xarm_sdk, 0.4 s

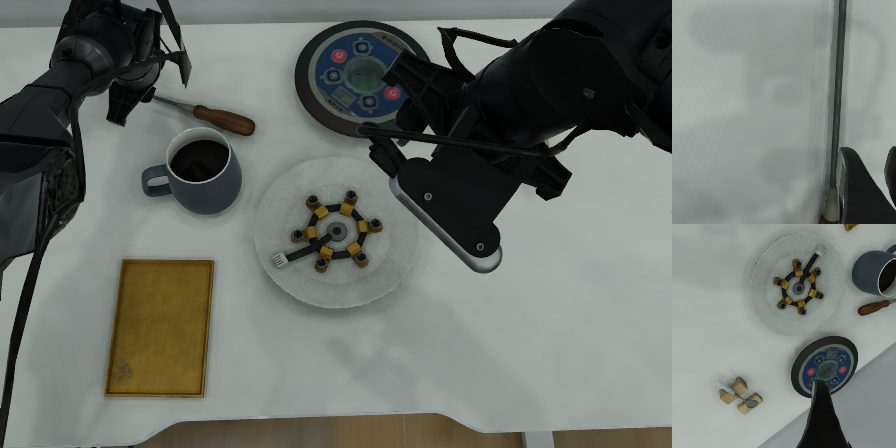R 284 -68 370, 26 22 -94, 51 79 33, 48. L 581 245 63, 38 10 -92, 87 -36 33, 21. Camera 8 34 863, 41 -4 -91, -5 -100 2
right.set_servo_cartesian([283.7, -68.1, 369.7, 160.8, 5.6, 145.1])
right.set_gripper_position(409)
left.set_servo_cartesian([580.7, 245.1, 63.2, 160.4, -13.2, 72.3])
left.set_gripper_position(177)

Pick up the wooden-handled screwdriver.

right.set_servo_cartesian([284.0, -67.8, 369.9, 160.7, 5.6, 145.0])
right.set_gripper_position(416)
left.set_servo_cartesian([586.2, 243.9, 32.0, 160.7, -13.1, 71.7])
